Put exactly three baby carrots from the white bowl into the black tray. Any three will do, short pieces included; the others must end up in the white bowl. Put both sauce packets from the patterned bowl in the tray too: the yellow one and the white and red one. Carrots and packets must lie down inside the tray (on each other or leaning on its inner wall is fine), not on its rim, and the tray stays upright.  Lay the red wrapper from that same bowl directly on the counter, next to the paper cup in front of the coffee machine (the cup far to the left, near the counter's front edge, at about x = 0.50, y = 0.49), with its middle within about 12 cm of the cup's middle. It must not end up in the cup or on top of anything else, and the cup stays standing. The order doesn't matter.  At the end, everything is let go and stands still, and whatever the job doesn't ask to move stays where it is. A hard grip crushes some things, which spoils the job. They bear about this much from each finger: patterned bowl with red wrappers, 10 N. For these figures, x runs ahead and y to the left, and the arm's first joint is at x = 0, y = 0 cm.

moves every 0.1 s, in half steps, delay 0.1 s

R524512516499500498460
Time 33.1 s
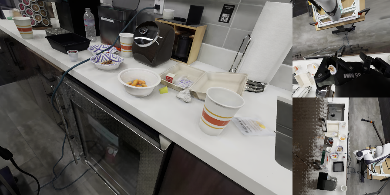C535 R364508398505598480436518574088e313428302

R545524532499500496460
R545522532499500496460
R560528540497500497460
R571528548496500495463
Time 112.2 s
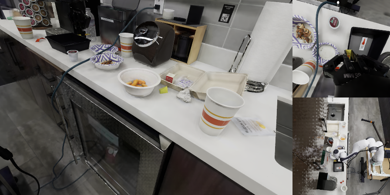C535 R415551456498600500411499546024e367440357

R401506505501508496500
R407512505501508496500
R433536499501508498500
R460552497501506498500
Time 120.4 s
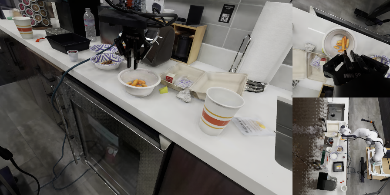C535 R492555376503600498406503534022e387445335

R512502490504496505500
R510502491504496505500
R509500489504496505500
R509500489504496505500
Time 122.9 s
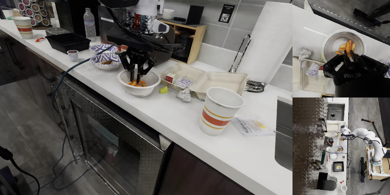C535 R495567372497600500406497533022e394452335

R512516507500504494500
R512510507500504492500
R512506505500504492500
R510506505500504494500
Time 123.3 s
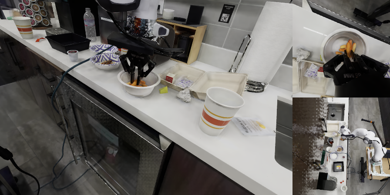C535 R495569372497600500406497533022e395453336

R507504504500504494500
R507504504500504494478
R507504502498504494478
R502504501499504496481
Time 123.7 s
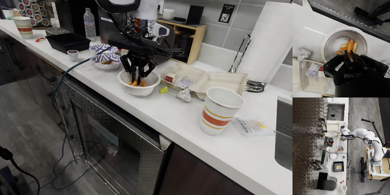C535 R496569373499600501406499534016e395453336

R499504498498502499488
R497504497498500499488
R496502495498500499488
R496502495
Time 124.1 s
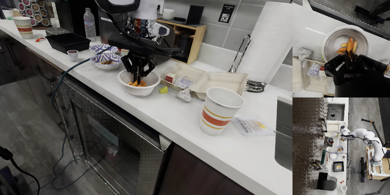C535 R497569374500600500407500536012e395453336

R496502495
R494502495
R494502495
R494474495
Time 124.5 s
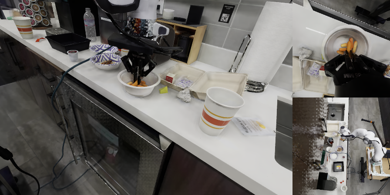C535 R497569374501600500407501536012e395453336

R494448495
R494410495
R495376497
R491390497
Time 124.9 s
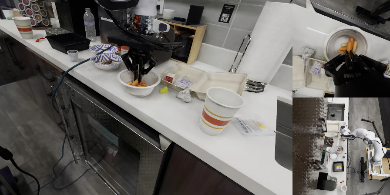C535 R498565373502600500407502536012e394452336

R491418498
R492452500
R492478502502500506490
R492486502502500508490
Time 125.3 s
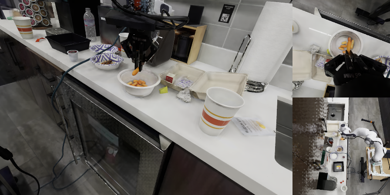C535 R497555373503600499407503535012e390447335

R492486502502500508490
R497484503
R502484506
R502488508
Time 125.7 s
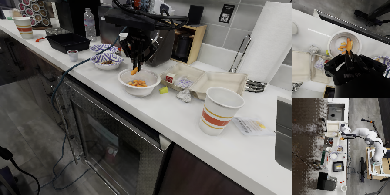C535 R496554372501600498407501536012e390447335

R502494508
R500500506
R499502504
R501504502
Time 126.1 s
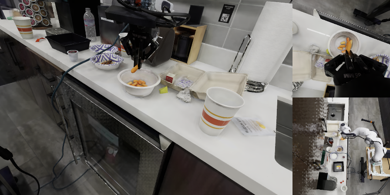C535 R496553373500600500407500536012e390447335

R500504500
R500504500
R500504500
R500504500
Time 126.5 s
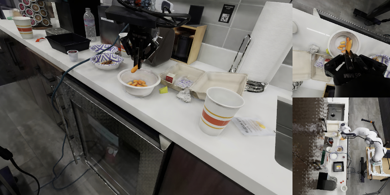C535 R496553373500600500407500536012e390447335

hold
hold
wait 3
R479500521499504498490
R458500542499508498490
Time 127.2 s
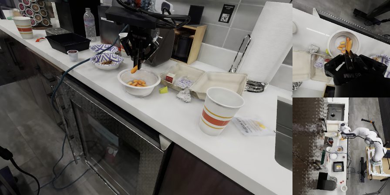C535 R496553373500600500406500535012e390448335

R460500539499510498490
R445496548499514496490
R438492552499516496490
R426490560498518494490
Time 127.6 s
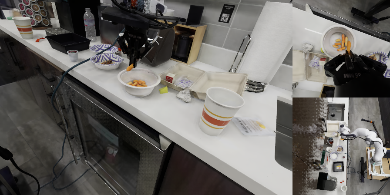C535 R491554380498600500408498538012e389447336

R438488546498516494490
R435490547498518494490
R432490545498518494490
R426492551498520494490
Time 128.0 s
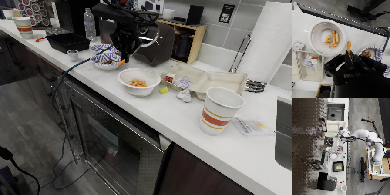C535 R483554389498600500410498544012e385444339

R439492541500516494490
R436492544500518494490
R434492545500518494490
R426492551498520494490
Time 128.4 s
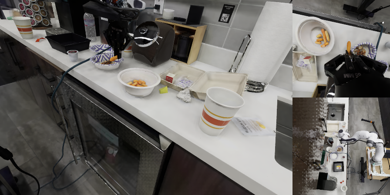C535 R473554397498600500413498550012e380441341

R439492541498516494490
R436490544500518494490
R437490546500518494490
R430492552500520494490
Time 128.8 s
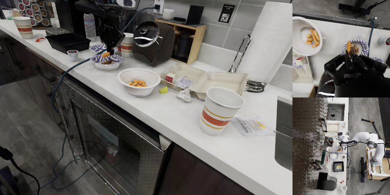C535 R465554405497600500416498555012e377440342

R441492541500516494490
R438492544500518494490
R436492544500518494490
R430492552500520494490
